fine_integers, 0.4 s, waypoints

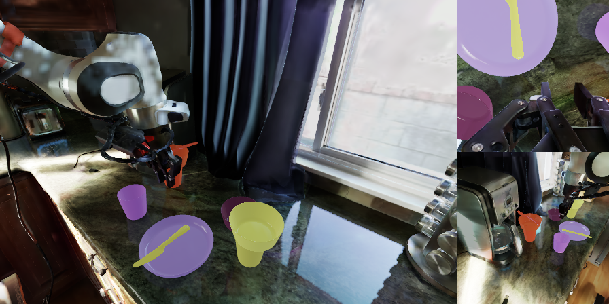R 481 43 144, 9 -2 -100, -8 100 -3, 33. Camera 217 -400 493, 67 58 -47, 66 -75 2
48054,4274,14403,-1263,30447,-356,3277

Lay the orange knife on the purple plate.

56274,17405,19188,1242,27499,-220,3278
